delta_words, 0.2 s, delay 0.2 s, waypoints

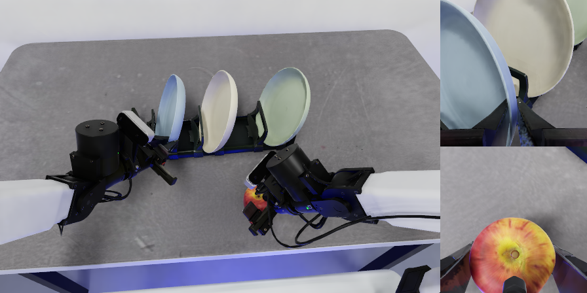R 79 574 282, -41 83 37, 65 -1 76, 66. L -102 497 381, 57 41 71, 72 16 -67, 7. Camera 607, 0 80 60, 100 0 0

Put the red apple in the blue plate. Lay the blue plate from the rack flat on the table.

R right 2 up 22 near 13 tipaway 0 close 8 L right 8 up 34 near 5 tipaway 0 close 7
